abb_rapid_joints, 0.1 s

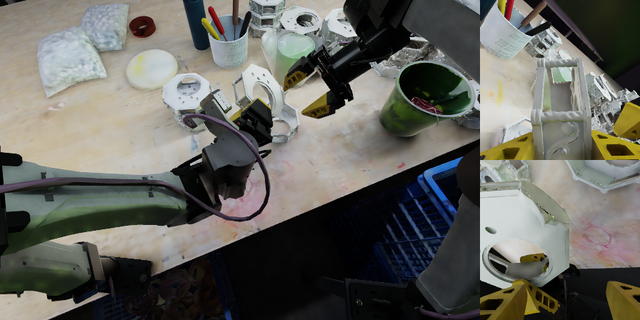R joints 17 124 116 -81 -46 39, 367 -75 183, -19 69 -70, -44 -69 -57, 59. L joints -57 100 43 46 -48 -58, 342 20 176, 98 -13 -13, 1 -66 75, 36. Camera 56 2 554, 40 7 -91, 9 -99 -3
T_ROB_R: MoveAbsJ [16.9,123.6,115.7,-81.0,-45.8,39.4], vmax, fine, tool0;
T_ROB_R: g_MoveTo 58.6;
T_ROB_L: MoveAbsJ [-56.6,100.3,43.1,46.1,-48.3,-57.7], vmax, fine, tool0;
T_ROB_L: g_MoveTo 36.4;

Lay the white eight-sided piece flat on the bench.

T_ROB_R: g_MoveTo 57.9;
T_ROB_L: MoveAbsJ [-56.6,100.4,43.1,46.2,-48.3,-57.7], vmax, fine, tool0;
T_ROB_L: g_MoveTo 0.0;
